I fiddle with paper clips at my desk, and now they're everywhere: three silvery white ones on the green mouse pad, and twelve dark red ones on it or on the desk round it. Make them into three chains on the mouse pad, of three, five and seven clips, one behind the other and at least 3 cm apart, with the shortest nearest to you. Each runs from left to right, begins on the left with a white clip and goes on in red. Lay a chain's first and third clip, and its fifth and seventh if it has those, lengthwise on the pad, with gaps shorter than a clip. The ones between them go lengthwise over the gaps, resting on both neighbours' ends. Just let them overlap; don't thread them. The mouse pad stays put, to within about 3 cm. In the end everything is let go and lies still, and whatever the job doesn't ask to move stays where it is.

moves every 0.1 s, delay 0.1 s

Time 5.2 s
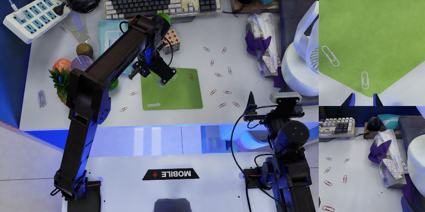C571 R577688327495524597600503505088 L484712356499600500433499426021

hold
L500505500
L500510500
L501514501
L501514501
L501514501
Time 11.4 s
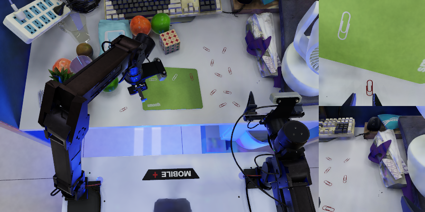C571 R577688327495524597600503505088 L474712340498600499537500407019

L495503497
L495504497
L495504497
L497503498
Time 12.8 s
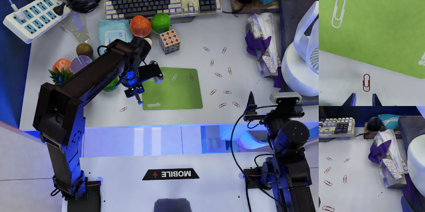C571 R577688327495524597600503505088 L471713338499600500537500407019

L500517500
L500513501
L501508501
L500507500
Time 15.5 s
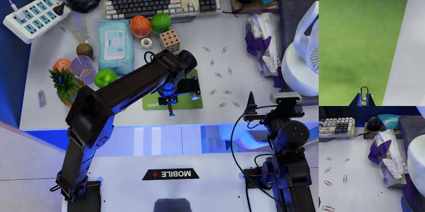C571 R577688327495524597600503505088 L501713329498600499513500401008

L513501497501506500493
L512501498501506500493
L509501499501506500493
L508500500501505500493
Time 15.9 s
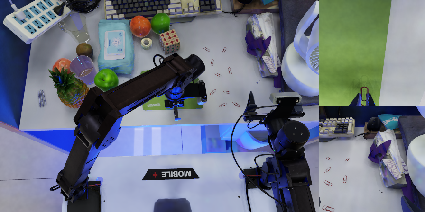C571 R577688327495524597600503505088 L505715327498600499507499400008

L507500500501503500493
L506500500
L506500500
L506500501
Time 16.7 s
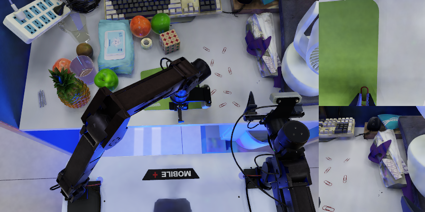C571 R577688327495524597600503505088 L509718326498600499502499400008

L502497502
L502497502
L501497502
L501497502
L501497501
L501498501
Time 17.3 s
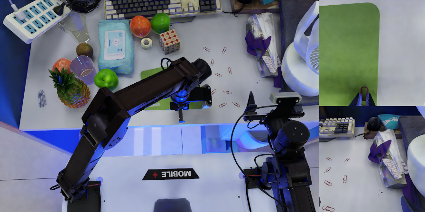C571 R577688327495524597600503505088 L510718326498600499502500400008

hold
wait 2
L500499500500500500514
L500499500500500500513
L499494500500500500510
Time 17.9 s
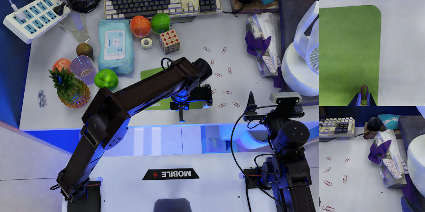C571 R577688327495524597600503505088 L510717327498600500503500400014

L498490500
L492486500500498500500
L487483499500495500500
L476487499500492500500
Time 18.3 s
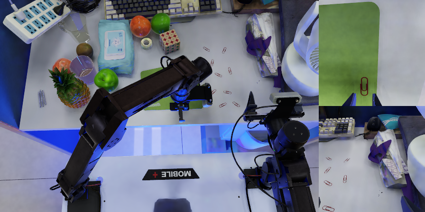C571 R577688327495524597600503505088 L509714326498600500504500400019

L468493499500490501500
L465497500500490501500
L465498501501490500500
L464499500501490500500
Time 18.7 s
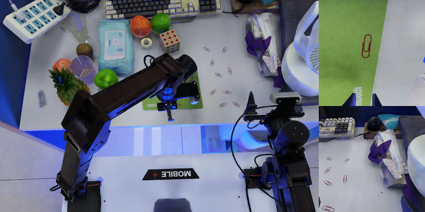C571 R577688327495524597600503505088 L497711325496600499516500401019

L464499501501490500500
L465500501501490500500
L465501500501490500500
L468501500501490500500
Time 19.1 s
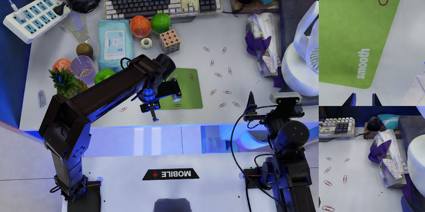C571 R577688327495524597600503505088 L483711324496600499528501404019

L471501500501490500500
L476502501501490500500
L480503500501490501500
L484503500501489501500
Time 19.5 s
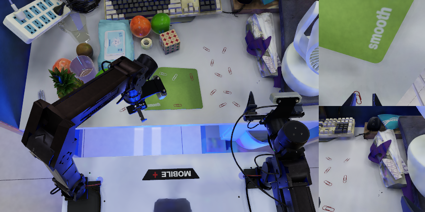C571 R577688327495524597600503505088 L472711324495600500541502409019

L486503500500489500500
L488503501500491500500
L490503500500492500500
L492503499500496500500
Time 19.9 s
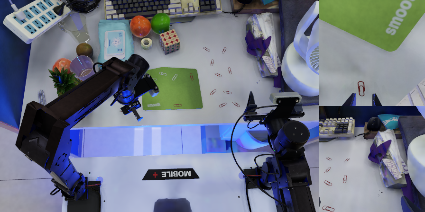C571 R577688327495524597600503505088 L467712324495600499551502414019

L492503500
L493503500
L493503500
L493503500
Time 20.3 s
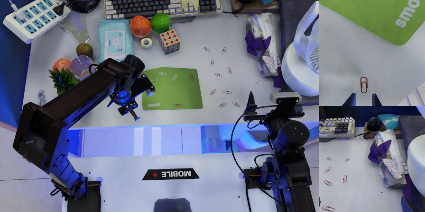C571 R577688327495524597600503505088 L464713323494600499554502416019

L493504500
L496503500
L498502500
hold
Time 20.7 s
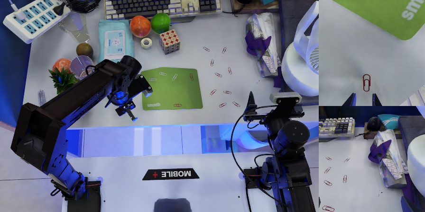C571 R577688327495524597600503505088 L463713323495600499554502416019

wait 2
L499507499
L500514499
L500515499
L501514500
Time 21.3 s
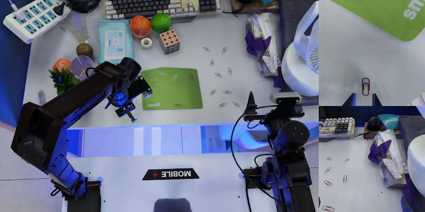C571 R577688327495524597600503505088 L462716323495600499554502416019

L501509500
L501507500
L500505500500500500496
L500505500
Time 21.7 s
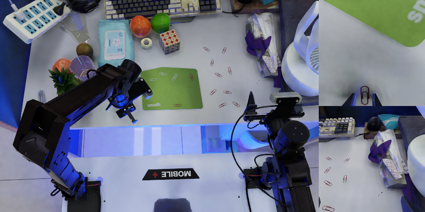C571 R577688327495524597600503505088 L462718323495600500554502416019

L500505500500500500482
L500505501500500500484
L499505501501500501493
L499505501500500501493
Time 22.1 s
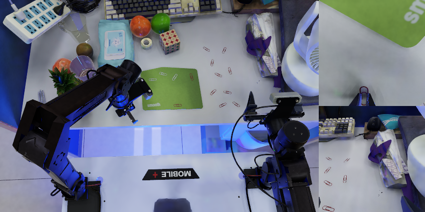C571 R577688327495524597600503505088 L463718323496600499554502416008

L499504501500500501493
L499500501
L499495501
L503487502500502501493
L507480502500505500493
L516480504499508500493
L523482505499510500493
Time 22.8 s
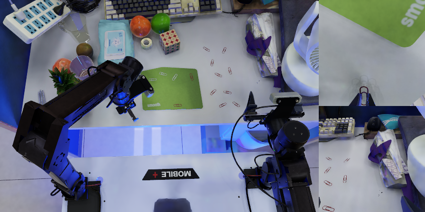C571 R577688327495524597600503505088 L464714324495600501551503414008

L530490507498510500493
L532496508498510500493
L534499509498510499493
L535499508498511499493
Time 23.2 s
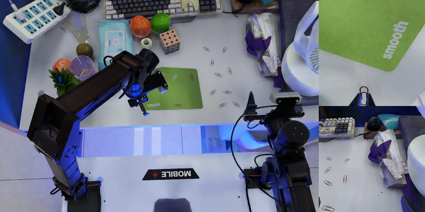C571 R577688327495524597600503505088 L476711329495600501540503408008

L536500508498511499493
L535501507498510499493
L531501506498510499493
L528501505498510499493
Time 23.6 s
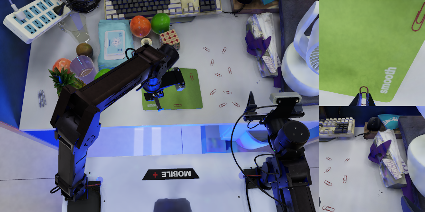C571 R577688327495524597600503505088 L489711334496600502527503404008

L523502504498511499493
L520504503498511499493
L516504501498511499493
L514504501498511499493
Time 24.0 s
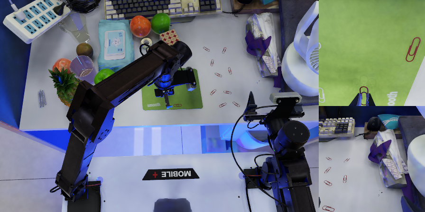C571 R577688327495524597600503505088 L497713337497600502515502401008

L511503500498509499493
L510503500498508499493
L508503499498505499493
L508503499499503499493
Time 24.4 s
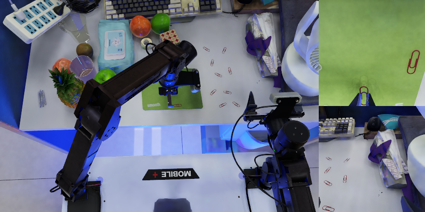C571 R577688327495524597600503505088 L501715339498600501505501400008

L507503498
L508503499
L508503500
L507504500
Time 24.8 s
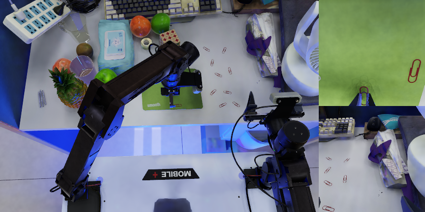C571 R577688327495524597600503505088 L503716339498600501503501400008

L505502499
L503500499
L503498499
L503498499
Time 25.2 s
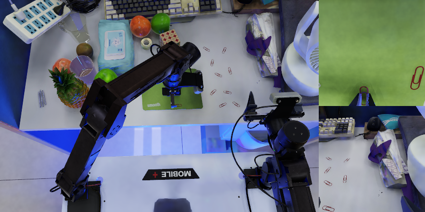C571 R577688327495524597600503505088 L503717339498600501502501400008

L502499499
L502499498
L502499498
L501500498
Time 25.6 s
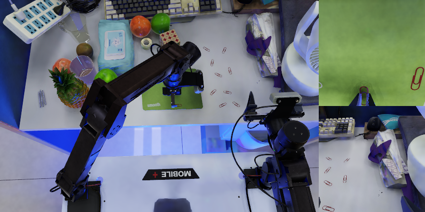C571 R577688327495524597600503505088 L504717339498600501502501400008

hold
hold
hold
hold
R499502502495500500490 L499500500499500501514
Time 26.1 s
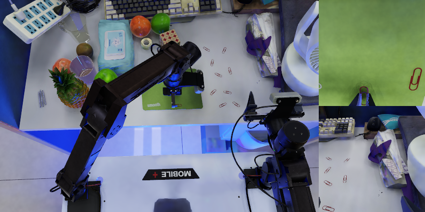C571 R577688327495524597600503505088 L504717339499600501502501400008

R498503504491499500490 L500499500499500500513
R497503509488499500483 L500495499500500500510
R494503513486497500488 L500490500
R491507518485496500483 L494485497
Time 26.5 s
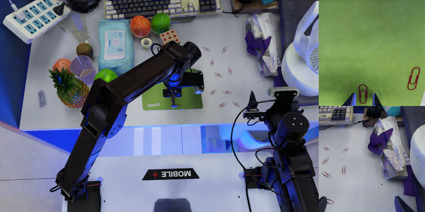C571 R577691329495539592600503504071 L504717339498600499502499400019

R489508521485496499489 L490480494
R487511525485496499484 L483483487
R487512528485496499489 L477490483
R487514529485496499483 L474495481501500500506
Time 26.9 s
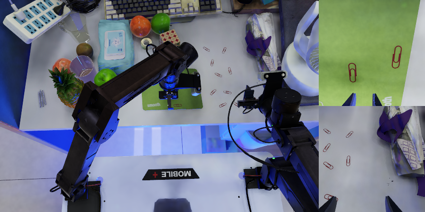C571 R572697337491560580600503509051 L499712334498600499502499400019

R487514529484496498488 L474496482502499499506
R487514527484497498483 L474496482502500499509
R488516524483497498489 L474497482502500499507
R490515518482498498489 L473497482501500499510
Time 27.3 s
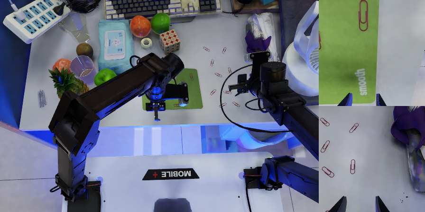C571 R567702348490575565599502513030 L489711325497600499503499400028

R491514515481498498494 L473496481501500499507
R493512510481499497500 L474494481502501499509
R494511506481499497500 L475493481501501499506
R495509503480499497500 L474493481501501499509
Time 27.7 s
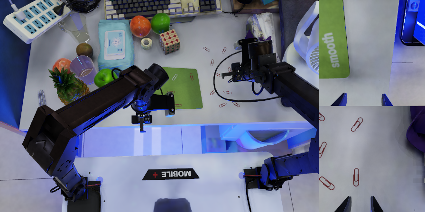C571 R563706356491588547599502515022 L479710316498600499503499400040

R497509502480499497500 L472493480501500500507
R498508499480500497500 L473493479501500500510
R498506497480500497500 L473494479500500500507
R498505497480500497500 L472494479500501500509
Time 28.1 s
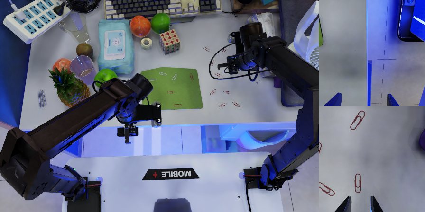C571 R562709359495596526599501516022 L469707307499600500504500400051

R498505495479500497500 L472494479500501500507
R498504495481500497500 L475494480500501501510
R498503495484500497500 L477495482500501501507
R499502495490500499500 L481497486500500501509
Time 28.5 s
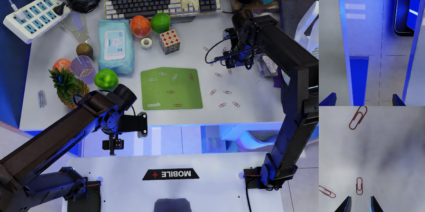C571 R561711361499600505599500516022 L459705299499600501503501400063

R500502495494500499500 L483497488500500501506
R499500496497500500500 L486498490500501501509
R500500496 L488498492499501501507
R500499496 L490498494499500501510
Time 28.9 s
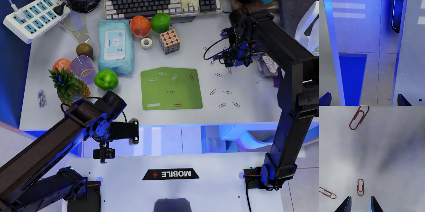C571 R560712361500600500599500516022 L454704294499600501503501400074

R500499496 L491498494500500501507
R500499496 L492499494500501500509
R500499495 L493499495500501501506
R500499496 L494499496
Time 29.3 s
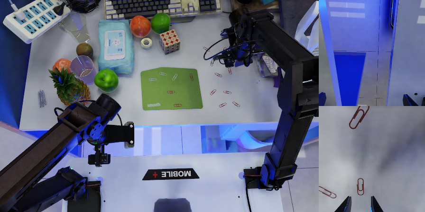C571 R561712361500600499599500516022 L451703292499600501503501400085

R500500498 L493499496
L493499496
L493499496
L495499498
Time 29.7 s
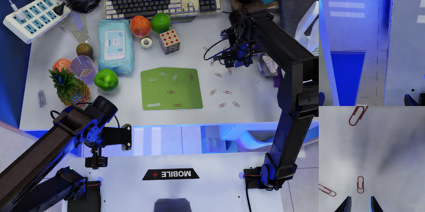C571 R561712360500600498599500516022 L449703290499600501503501400086

L497500499
L498500500
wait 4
R499504500
R498509500500499500500
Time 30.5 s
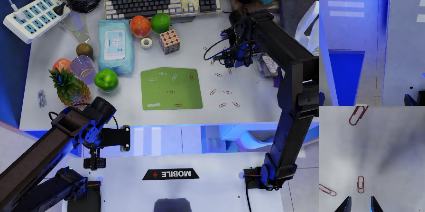C571 R561712360500600498599500516022 L448703290499600501503501400086

R498513501
R498515502500498500500
R499514502
R499512502
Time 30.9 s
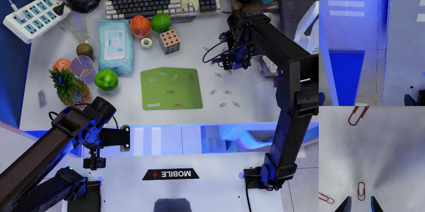C571 R560716360500600497599500517022 L448703290498600501503501400086

R500509501
R500507501
R500505501501499500494
R500505502501500500494
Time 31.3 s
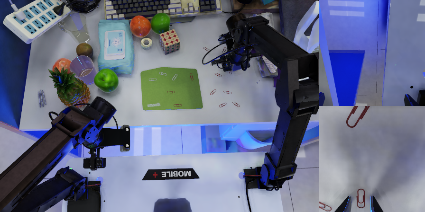C571 R560718360500600498599500517020 L448703290498600501503501400086

R500505502500500499482
R500505501500500499484
R500505500500499500494
R500505500500499500494
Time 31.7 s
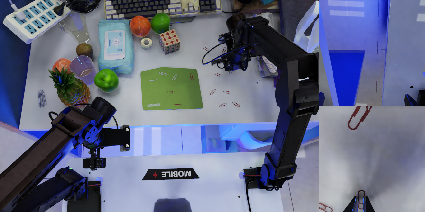C571 R560718360500600498599500517007 L448703290498600501503501400086

R500504500500500500494
R500500500
R501496500
R497489498500494499494
R494482497500489499494
R485478495500483500494
R479480492501480500494
R473487488500479500494
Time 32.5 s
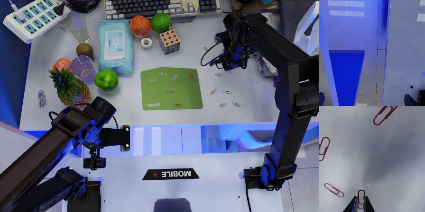C571 R556713358500600498595500531008 L448703290498600501503501400086

R470492487500478500494
R469496486500478499494
R469497486501478499494
R469497486501479500494
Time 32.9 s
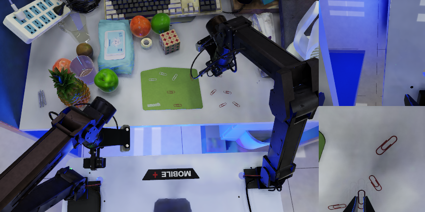C571 R544711353501600497583501556008 L448703290498600501503501400086

R469497487501479500494
R470498489501479500494
R470498489501478500494
R474500491501478500494
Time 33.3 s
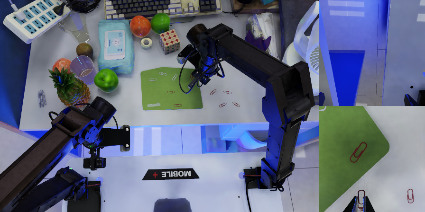C571 R532711347501600498565501576008 L448703290498600501503501400086

R477502491501479500494
R482503494501479500494
R484503496501478500494
R487503498501478500494
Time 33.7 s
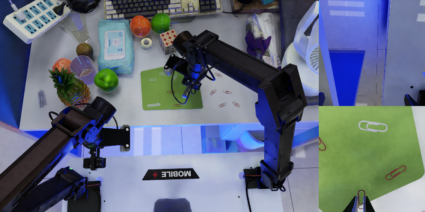C571 R524712343501600498543502590008 L448703290498600501503501400086

R488503498501478500494
R490503499501478500494
R492503499501478500494
R494503500501480500494
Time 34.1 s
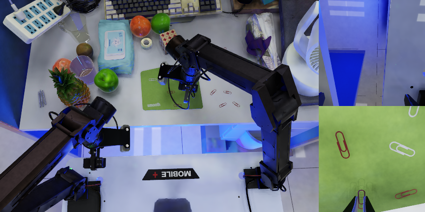C571 R520713341502600498517502598008 L448703290498600501503501400086

R494503500501483500494
R495504500501490500494
R495504500501495500494
R495504500
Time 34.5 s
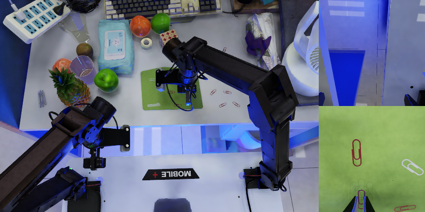C571 R517715340501600499500501600008 L448703290498600501503501400086

R496505499
R497503500
hold
hold
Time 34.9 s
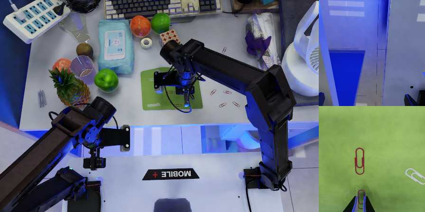C571 R516716340501600499499501600008 L448703290498600501503501400086

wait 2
R500499501500500500514
R500499501500500500514
R500495501500500500511
R501492500
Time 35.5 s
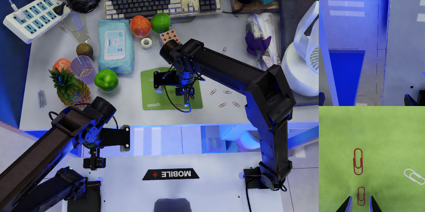C571 R516716340501600499499501600020 L448703290498600501503501400086

R499488504500496499500
R497485508500491499500
R495489513500485500500
R495495513499481499500
